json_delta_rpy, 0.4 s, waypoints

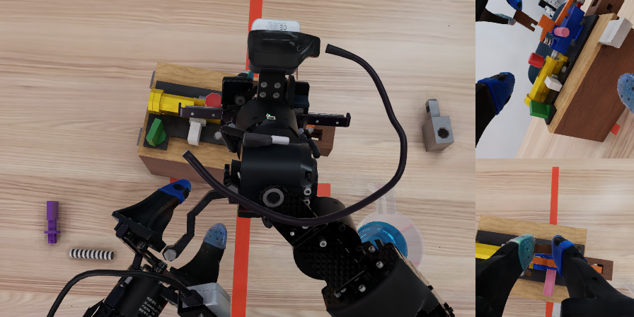R 364 -10 233, 71 5 -70, 1 -100 -6, 16. L 227 47 175, 86 -49 -15, -37 -39 -85, 94. Camera 128 1 819, 24 1 -97, 6 -100 0

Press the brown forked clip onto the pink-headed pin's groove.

{"right": {"position": {"x": -1.5, "y": -1.1, "z": -9.3}, "rotation": {"roll": -2.1, "pitch": 0.9, "yaw": -1.8}, "grip": 0.00}, "left": {"position": {"x": -0.3, "y": -0.1, "z": -0.2}, "rotation": {"roll": 0.0, "pitch": 0.1, "yaw": 0.0}, "grip": 1.00}}
